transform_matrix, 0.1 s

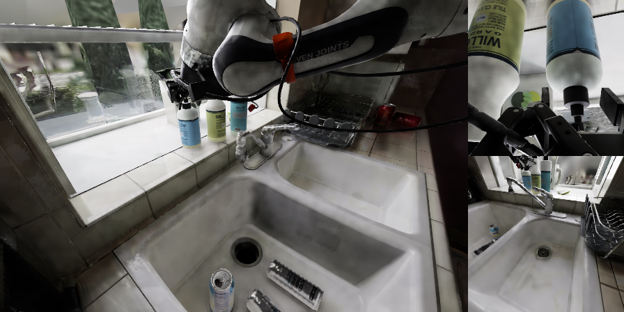R 829 177 237, 63 -14 -76, 20 98 -1, 58. Camera 343 493 400, 58 -62 -52, -73 -69 0
matrix: -0.747 0.198 0.635 0.829 0.145 0.980 -0.136 0.177 -0.649 -0.009 -0.761 0.237; gripper: 0.058

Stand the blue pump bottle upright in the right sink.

matrix: -0.728 0.206 0.653 0.834 0.152 0.979 -0.139 0.178 -0.668 -0.002 -0.744 0.239
